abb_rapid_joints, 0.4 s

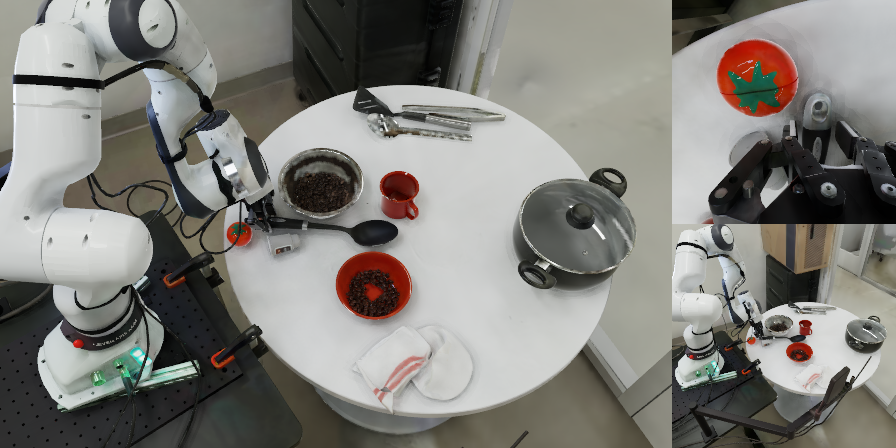R joints 51 47 -27 -138 -44 187 122, 400 162 18, 17 -17 -97, 71 71 0, 44. Camera 48 -615 1272, 32 45 -83, 82 -57 0
MoveAbsJ [51.0,47.2,-26.9,-138.5,-44.2,187.2,122.5], vmax, fine, tool0;
g_MoveTo 44.4;

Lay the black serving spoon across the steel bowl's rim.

MoveAbsJ [50.4,47.1,-26.3,-138.9,-42.9,187.4,120.5], vmax, fine, tool0;
g_MoveTo 45.1;
